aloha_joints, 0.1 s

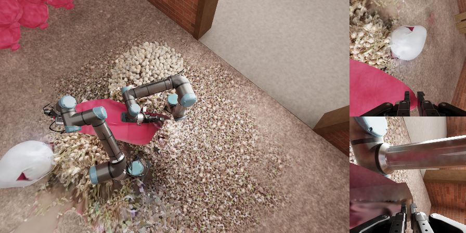R joints -222 -97 92 -26 -76 -81, -32 -92 543, -74 -44 -50, -43 -26 87, 9. L joints 45 -87 43 -60 -47 20, 542 253 831, 60 36 -71, 61 36 70, 15. Camera -276 161 1927, 12 -23 -97, -89 -46 0
[0.790, -1.512, 0.755, -1.047, -0.826, 0.345, 0.17, -3.882, -1.694, 1.604, -0.455, -1.322, -1.418, 0.10]

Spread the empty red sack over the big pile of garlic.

[0.793, -1.509, 0.750, -1.048, -0.820, 0.340, 0.00, -3.887, -1.684, 1.598, -0.457, -1.333, -1.424, 0.00]
